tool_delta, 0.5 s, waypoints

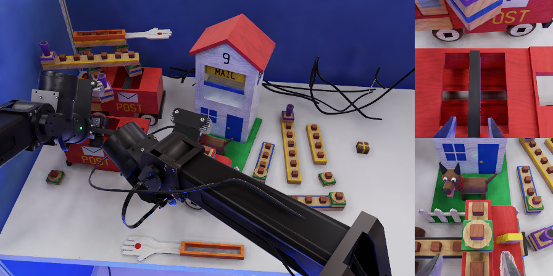R -11 535 433, 27 62 74, 94 0 -35, 45. L -234 577 546, 9 75 65, 99 0 -13, 26. Camera 701, 2 73 68, 100 -3 0

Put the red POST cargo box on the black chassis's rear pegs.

R569641573496451461501 L500500500500500500499
